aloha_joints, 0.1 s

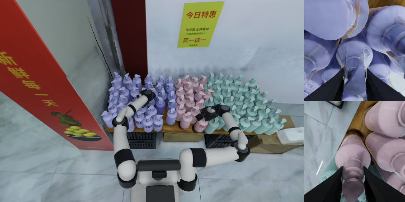R joints -56 78 -56 -90 -7 -25 -73, 409 -388 191, -3 7 -100, 90 43 0, 33. L joints -74 10 -66 -62 -2 68 -77, 539 94 193, -5 7 -100, -89 -46 1, 32. Camera -126 30 1308, 53 -1 -85, -2 -100 0
[-1.284, 0.178, -1.158, -1.082, -0.037, 1.191, -1.343, 0.36, -0.980, 1.366, -0.970, -1.576, -0.114, -0.438, -1.279, 0.37]

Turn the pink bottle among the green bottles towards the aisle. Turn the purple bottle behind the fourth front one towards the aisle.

[-1.286, 0.177, -1.160, -1.080, -0.037, 1.189, -1.344, 0.54, -0.981, 1.367, -0.970, -1.577, -0.113, -0.439, -1.274, 0.55]
